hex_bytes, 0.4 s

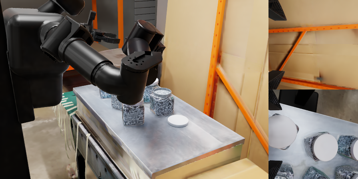R 2 495 1152, -25 91 34, 79 -1 61, 103. L -80 395 1655, 94 23 23, 24 2 -97, 103. Camera 813, 0 39 92, 100 0 0

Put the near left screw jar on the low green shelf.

82F79886E8078047D5013800800800800800800000
